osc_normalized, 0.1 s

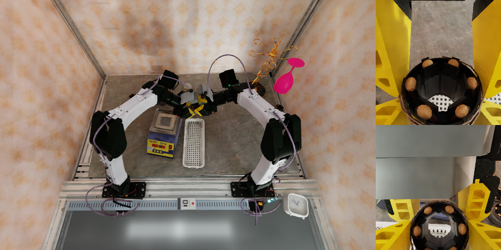R 343 -41 212, -1 88 -47, 100 0 -2, 50. L 342 -19 184, 0 -76 -65, -100 -1 1, 50. Camera -115 3 852, 49 0 -87, 0 -100 0

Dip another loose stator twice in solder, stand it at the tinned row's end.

[0.000, 0.001, -0.002, 0.000, 0.000, 0.000, 0.72, 0.000, 0.000, 0.000, 0.000, 0.000, 0.000, 0.81]
